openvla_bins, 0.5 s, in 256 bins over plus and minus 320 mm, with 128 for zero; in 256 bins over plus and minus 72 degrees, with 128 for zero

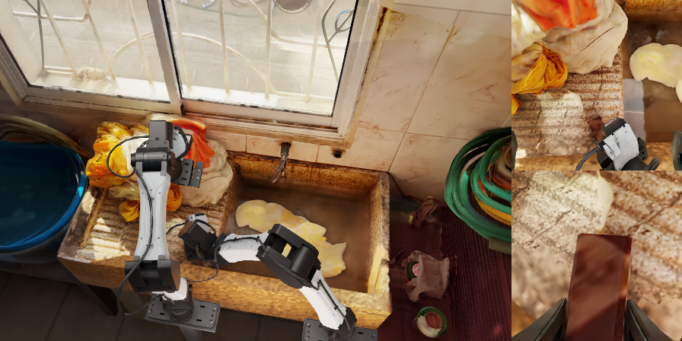R -200 235 1333, -42 5 90, 89 -14 43, 39. L -205 8 1139, 9 13 99, 98 16 -11, 98. Camera 1414, 0 -58 -81

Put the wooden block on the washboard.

128 129 128 127 128 128 40 128 128 128 128 128 128 255
